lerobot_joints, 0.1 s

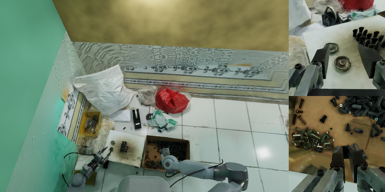R joints -17 43 -67 111 111 -18 61, 307 -131 128, 20 3 -98, 22 -98 1, 9. L joints 95 -58 -35 -85 -23 -19 36, 364 286 176, 79 -52 -32, -54 -84 0, 43. Camera 53 -2 1568, 49 3 -87, 5 -100 0
{"right_j1.pos": -17.4, "right_j2.pos": 43.3, "right_j3.pos": -66.8, "right_j4.pos": 111.2, "right_j5.pos": 111.1, "right_j6.pos": -18.4, "right_j7.pos": 60.6, "right_grip.pos": 9, "left_j1.pos": 94.9, "left_j2.pos": -57.6, "left_j3.pos": -35.3, "left_j4.pos": -84.9, "left_j5.pos": -23.1, "left_j6.pos": -19.5, "left_j7.pos": 35.7, "left_grip.pos": 43}

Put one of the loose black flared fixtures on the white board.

{"right_j1.pos": -16.3, "right_j2.pos": 48.6, "right_j3.pos": -63.8, "right_j4.pos": 111.0, "right_j5.pos": 113.8, "right_j6.pos": -22.6, "right_j7.pos": 64.9, "right_grip.pos": 0, "left_j1.pos": 94.9, "left_j2.pos": -57.6, "left_j3.pos": -35.3, "left_j4.pos": -84.9, "left_j5.pos": -23.1, "left_j6.pos": -19.5, "left_j7.pos": 35.7, "left_grip.pos": 44}
